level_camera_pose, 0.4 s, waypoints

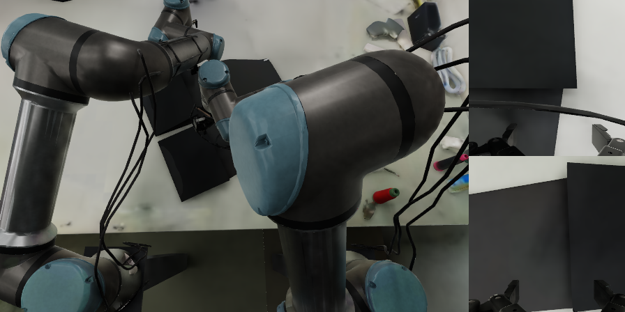R -47 847 394, -3 100 1, -92 -2 -39, 88. L -167 916 705, 0 100 0, -42 0 91, 88. Camera 948, 2 95 32, 100 -2 0
R488712348497600501408498461088 L458729426500600500458500591088

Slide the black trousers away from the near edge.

R482722341500600500409500459088 L458729426500600500459500591088
